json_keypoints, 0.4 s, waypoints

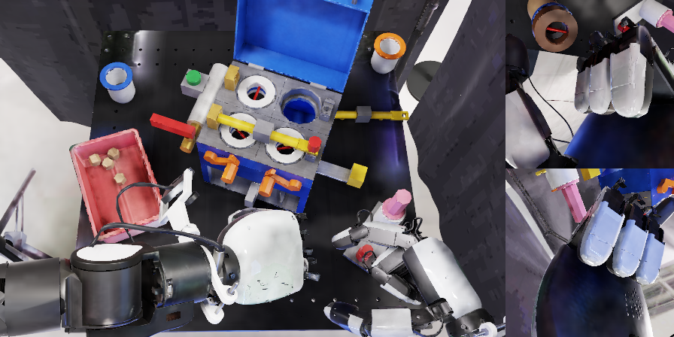R 278 -122 112, 16 99 0, -99 16 0, 63, tips 30 114 74, 32 27 81, 25 75 6, 39 75 -6, 52 74 -22. L 296 -13 88, -1 0 -100, 36 -93 0, 70, tips 20 -116 72, 19 -21 75, 23 -72 9, 39 -70 -3, 56 -67 -12. Camera 149 -8 721, 40 -1 -92, 0 -100 1
{"right": {"points": [258.2, -240.9, 111.7, 318.3, -129.2, 111.9, 236.9, -115.8, 111.6], "thumb": [29.5, 114.5, 74.2], "index": [31.5, 26.6, 81.2], "middle": [24.6, 74.7, 6.2], "ring": [39.4, 75.0, -6.0], "little": [52.1, 74.1, -22.4]}, "left": {"points": [297.0, -13.2, 207.7, 312.3, -55.4, 87.7, 280.0, 28.5, 87.7], "thumb": [20.4, -115.9, 71.9], "index": [18.9, -21.2, 75.1], "middle": [22.7, -72.1, 8.8], "ring": [39.1, -70.4, -3.3], "little": [55.8, -67.0, -12.1]}}

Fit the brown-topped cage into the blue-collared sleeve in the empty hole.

{"right": {"points": [258.3, -240.7, 111.8, 321.4, -129.5, 112.0, 234.0, -115.1, 111.7], "thumb": [29.6, 114.1, 74.1], "index": [31.6, 26.9, 81.1]}, "left": {"points": [297.8, -15.1, 185.5, 314.7, -59.7, 65.4, 280.6, 30.0, 65.7], "thumb": [20.4, -115.8, 71.9], "index": [19.0, -21.4, 75.0]}}
